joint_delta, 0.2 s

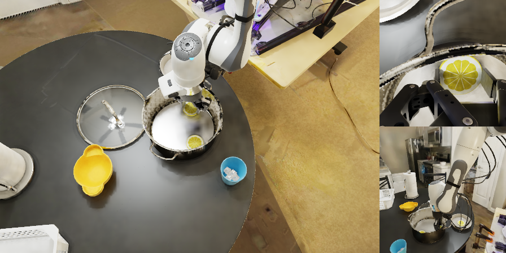R joints 29 26 -5 -138 7 160 -4, 428 172 29, -8 -5 -100, -39 92 -1, 57. Camera 768 547 904, -29 -33 -90, -74 67 0

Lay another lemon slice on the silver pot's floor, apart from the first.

R487514515502514524487460
